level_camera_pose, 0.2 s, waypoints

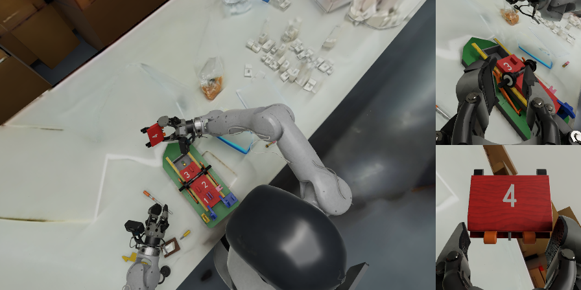R -244 926 350, -98 -7 -19, -4 -86 51, 92. L -223 960 40, 17 10 98, 90 -42 -11, 27. Camera 1186, 0 95 30, 100 0 0
R439732337402493481496414551092 L444740260517510598590458489027

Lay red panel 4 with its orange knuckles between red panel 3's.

R439734320408498461484411543052 L444740260517510598590458489028
